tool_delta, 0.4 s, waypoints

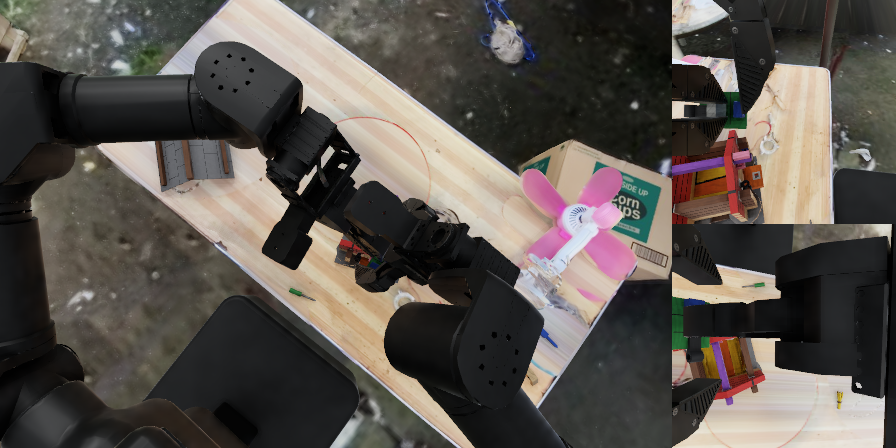R 65 650 86, -30 94 17, 55 2 84, 95. L 67 655 76, 51 78 -35, -67 62 41, 14. Camera 985, 0 98 18, 100 0 0

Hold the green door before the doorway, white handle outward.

R513500493500500500501 L500500500500500500486
